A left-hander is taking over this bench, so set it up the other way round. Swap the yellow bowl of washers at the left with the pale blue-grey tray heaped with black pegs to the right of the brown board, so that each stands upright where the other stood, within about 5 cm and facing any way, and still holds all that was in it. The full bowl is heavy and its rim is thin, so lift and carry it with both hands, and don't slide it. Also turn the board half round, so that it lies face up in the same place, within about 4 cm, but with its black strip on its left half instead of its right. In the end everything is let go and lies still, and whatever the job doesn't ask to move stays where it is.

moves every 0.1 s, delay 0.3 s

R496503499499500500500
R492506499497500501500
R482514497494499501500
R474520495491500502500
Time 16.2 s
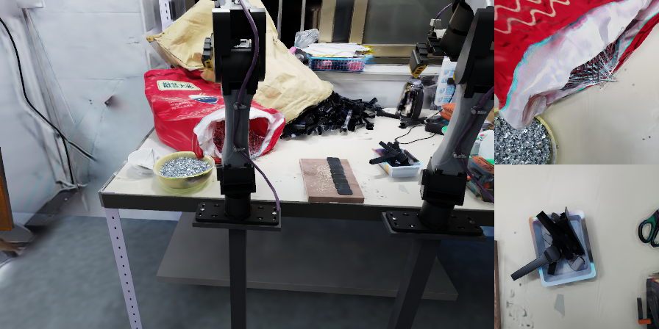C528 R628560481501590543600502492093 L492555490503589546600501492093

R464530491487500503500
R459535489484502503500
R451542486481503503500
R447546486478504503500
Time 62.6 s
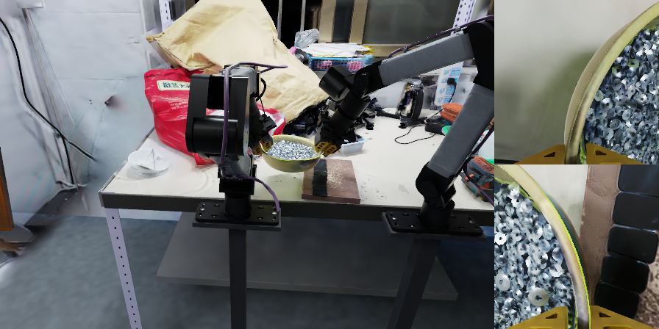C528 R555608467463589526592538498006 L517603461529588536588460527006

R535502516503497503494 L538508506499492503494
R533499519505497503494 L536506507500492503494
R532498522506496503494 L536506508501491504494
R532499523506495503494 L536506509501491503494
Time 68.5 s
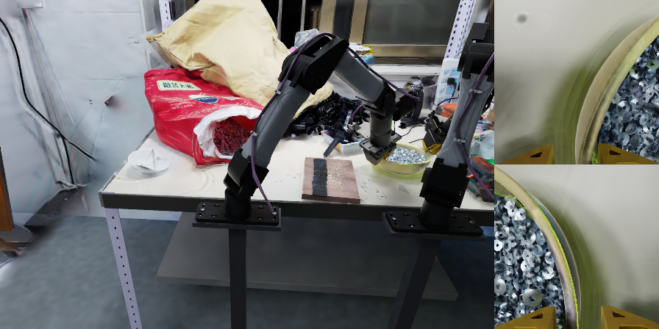C528 R645622495468590531595532506024 L604622483524590536584462539024

R489501490493497510500 L495477494
R490492488493497510500 L490465496501503503500
R483487483491496512500 L486454498502506504500
R477479482490495513500 L482445506503513504500
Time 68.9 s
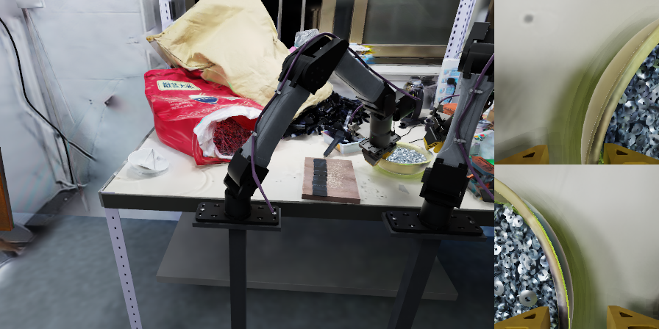C528 R648619497470589534595530506024 L604622483524590536584462539024

R474471483491495513500 L482437516506518503500
R470468484491495513500 L483436524507522502500
R468468484490496513500 L484440532507525502500
R467474484489496514500 L489446535508527500500
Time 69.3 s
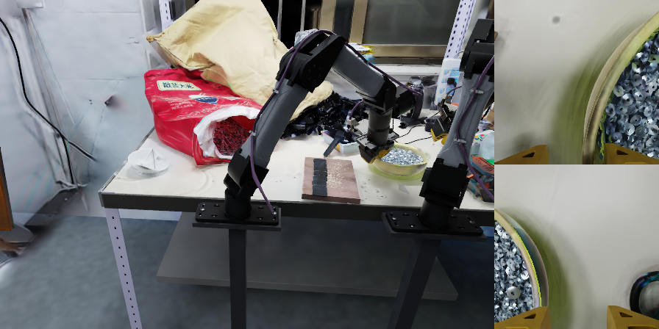C528 R651610497471589534596529506024 L598617481518593533591471531025

R466479485489496514500 L493451534508529500500
R467489485488496515500 L495455533508530499500
R468496486488496515500 L497455534509531498500
R469503488489496514500 L498457535510531498506
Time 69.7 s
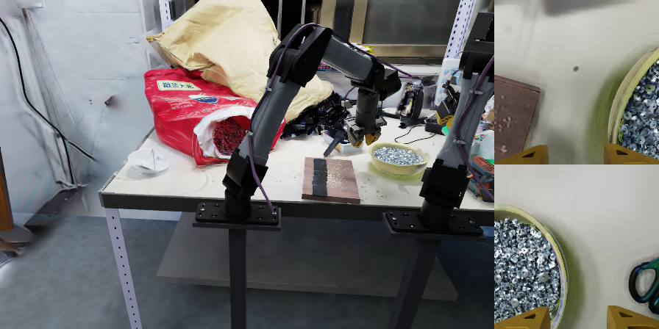C528 R651597496472589536596527507024 L589610490515594531598481511025

R471507489489497514500 L498458536510531498506
R472510490490497513500 L498459537510531499505
R473509492491497513500 L498462537510530499500
R474509492491497513500 L497468537509530500500
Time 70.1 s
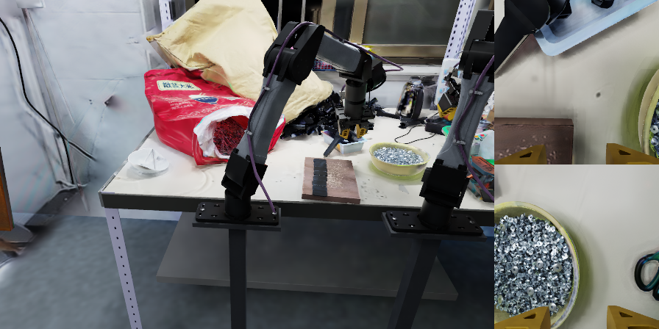C528 R649593495471589534595529507024 L583606498515594529598489485030

R474509492491497512500 L496475536508530502500
R477509493492497512500 L496479533507529502500
R482509494493498511500 L497479530507527502500
R488508495494499509500 L500479524506522499500
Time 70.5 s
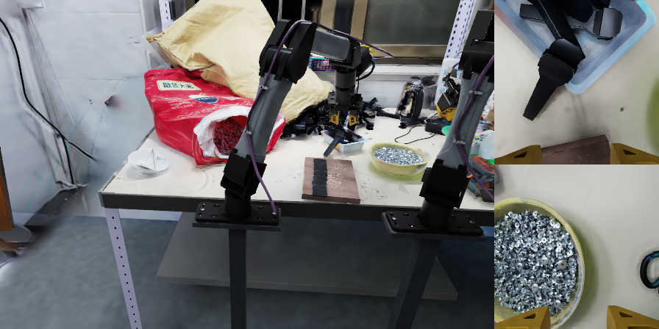C528 R647594494469590531595531507024 L579599507518594529591495460031

R492508497496500507500 L504479521506517497500
R495504499498500504500 L507482515505512496500
R498501500 L509483513505508494500
L510483512505505493500
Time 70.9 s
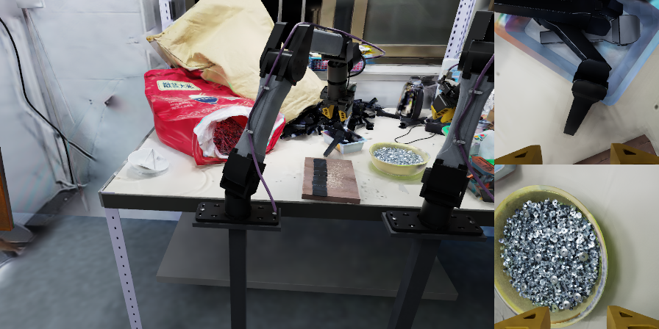C528 R643595493461588526592538507024 L575598513518595526581501442031

L510483512505503493500
L510483513505502492500
L510483513505502492500
L509484512505501493500
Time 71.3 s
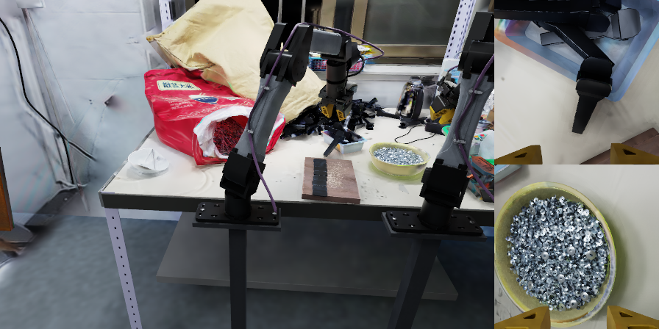C528 R642595493460588526591540506024 L575598513517595525578502438031

L508486511505501494500
L506490508504500496500
L504494504502500497500
L502496502
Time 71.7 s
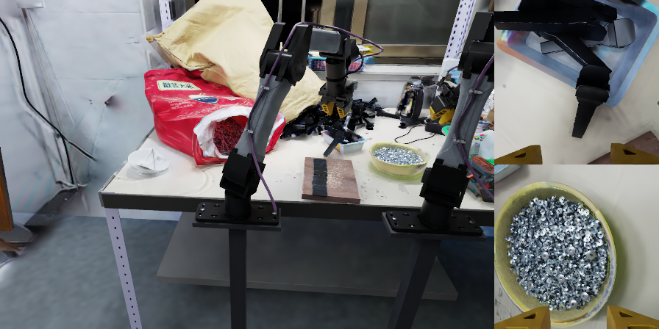C528 R642595493460588526591540506024 L576596515522594527578500437031

L501497501
L500498501
L500498501
hold
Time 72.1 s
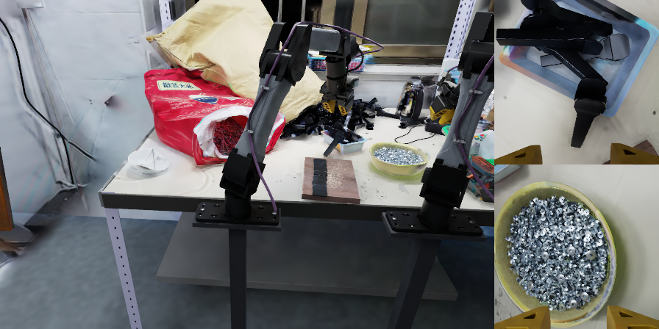C528 R642595493460588526591540506024 L577595516524593528577500436031

hold
hold
hold
hold
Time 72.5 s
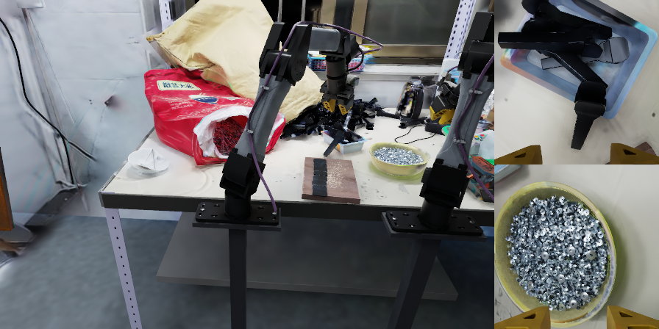C528 R642595493460588526591540506024 L577594516524593529577500436031

L498504498501501499500
L498507497503501498500
L496515494506503495500
L495515492509506491500
L497512494515508486500
L502509499520510481500
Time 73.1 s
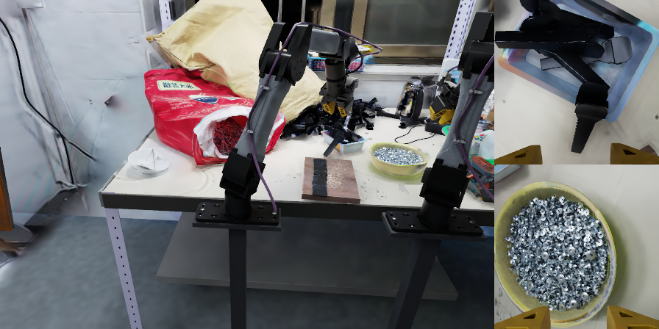C528 R642595493460588526591540506024 L576600515524593528577499436031

L505510501522511479500
L508510502523511478500
L510508504524511478500
L511504505523511479500
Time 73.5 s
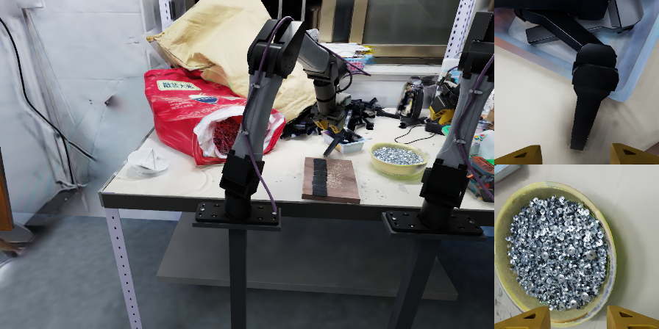C528 R642595493460588526591540506024 L571611509534588533573497432031

L513492508520509483500
L516488511518507485500
L516490511515506488500
L511500505511505491500
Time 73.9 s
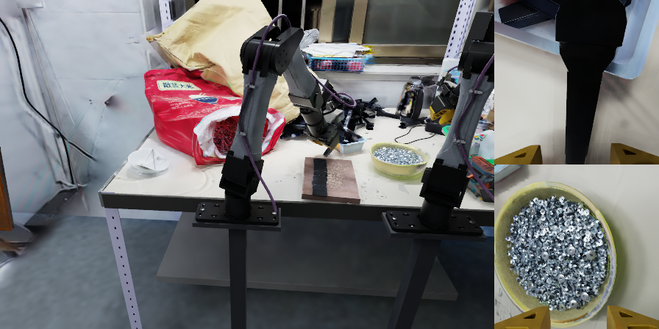C528 R642595493460588526591540506024 L569622507549577541567496426031

L508509502507504494500
L506514501504503497500
L505515500502502499500
L505513500
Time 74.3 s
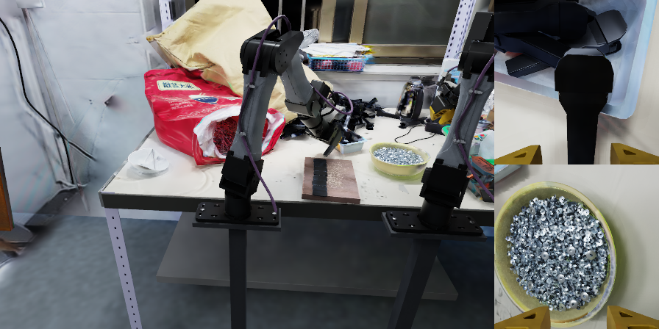C528 R642595493460588526591540506024 L574619511558566548564499423031

L504510499
L505509499
L506508500
L506506500502502499500
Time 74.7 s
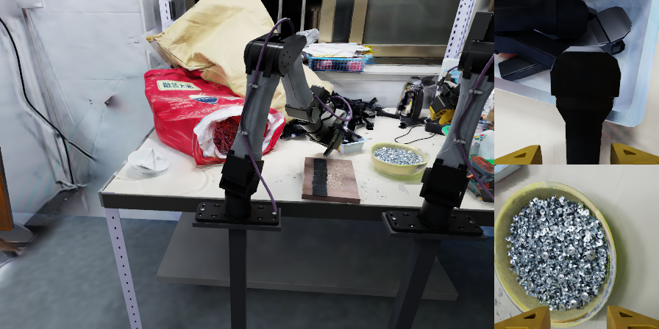C528 R642595493460588526591540506024 L574622512559566548564499423031

L505504500
L505501500502502499500
L505500499502502499500
L505501499502502499500
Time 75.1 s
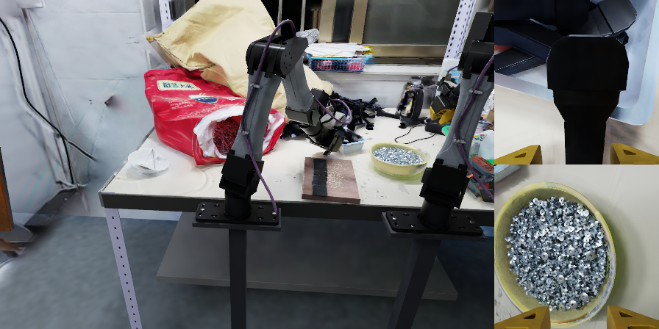C528 R642595493460588526591540507024 L574624512558566548564499423031

L505501499502502499500
L504501499
L503501498
L502501498
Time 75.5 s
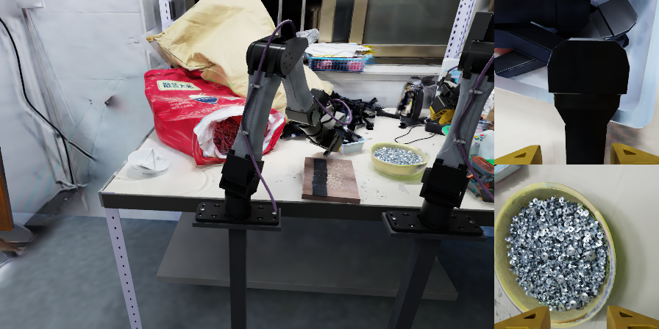C528 R642595493460588526591540507024 L575624512559565548564499423031

L501502498
L500502498
L499502498
L499502498
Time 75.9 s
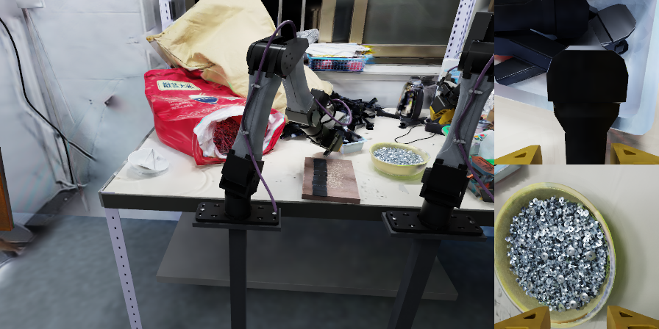C528 R642595493460588526591540507024 L575624513560564549563500422031

L499502498
L499502498
L499502498
L499502498
L499502498
L499502498
L499502498
L499502498
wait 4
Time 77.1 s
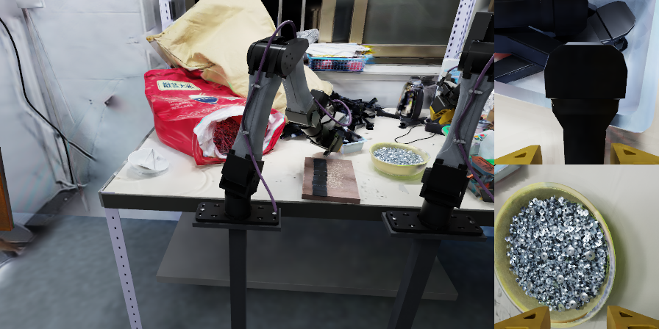C528 R642595493460588526591540507024 L575624512560564548563500422031

L501500499500500500495
L502500498500500500495
L502500498500500500490
L502499498500500500492
L501499500500499500490
L500499501500499500493
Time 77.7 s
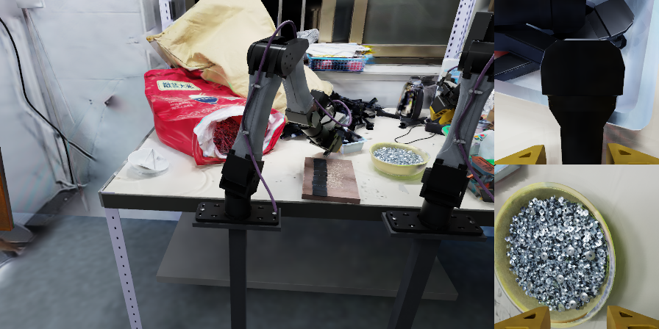C528 R642595493460588526591540506024 L576625512560564548563500422024

hold
hold
hold
hold
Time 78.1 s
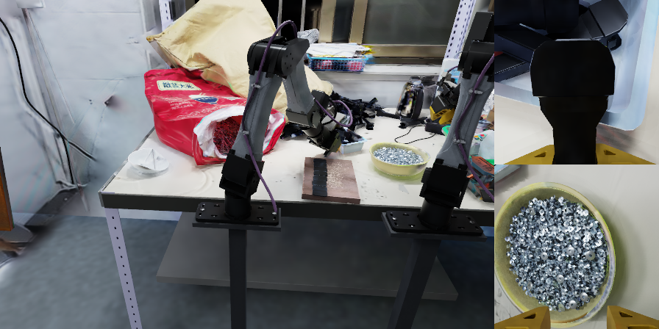C528 R642595493460588526591540506024 L576625511560564548562500422014

L500499501500499500495
L500499501500499500495
L500499501500499500495
L500499501500499500505
hold
L500496501500500501500
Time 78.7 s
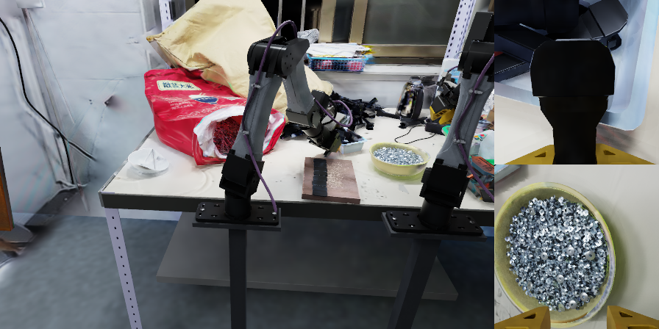C528 R642595493460588526591540506024 L576625511560564548562500422014

L500494501499501503500
L500488500497504506500
L500482500496506510500
L501477501494509514500
L502473501493512516500
L505474501492514518500
L504483498490516521500
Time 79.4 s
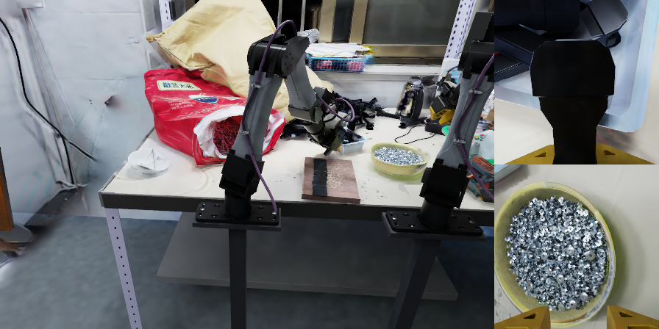C528 R642595493460588526591540506024 L576623512556571542560500420014

L504498495487516524500
L501514491484516526500
L494521486486512522500
L491519486487511520500
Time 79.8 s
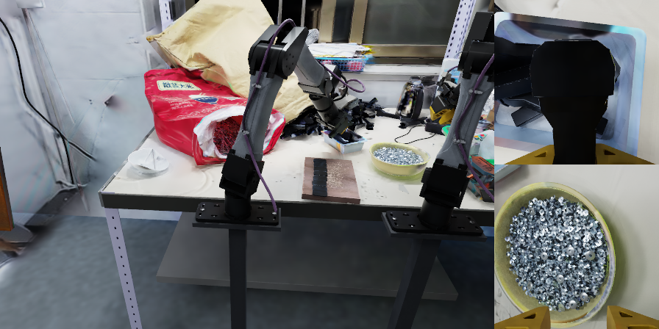C528 R642595493460588526591540506024 L582610518551578535550505414014

L491513488489510519500
L496506496491510517500
L495506494492508514500
L492507491491508514500
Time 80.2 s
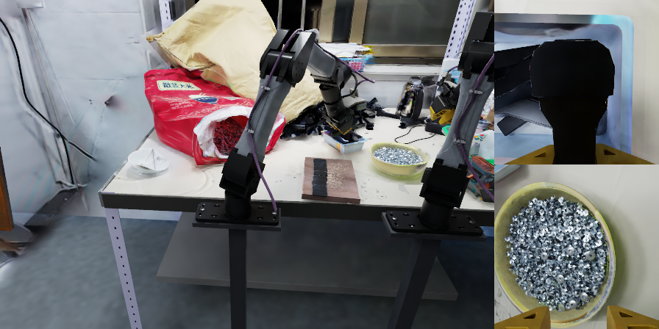C528 R642595493460588526591540506024 L584613518539589521541504409014

L492509491491508514500
L494508493492508513500
L493508491492507512500
L491508490492507512500
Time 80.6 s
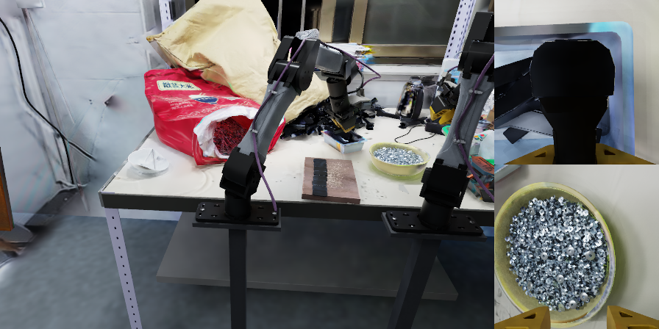C528 R642595493460588526591540506024 L586612520532593515535503406014

L490508490493505510500
L489509490494504508500
L488509489494503507500
L490508491496503505500
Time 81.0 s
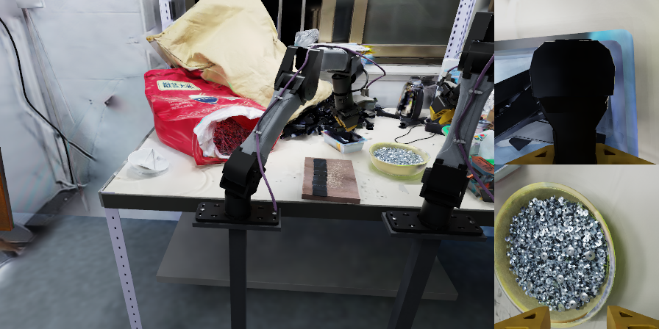C528 R642595493460588526591540506024 L588611521528595512530503405014

L492507493497503504500
L493507494497503504500
L493507494497502504500
L495506495497501503500
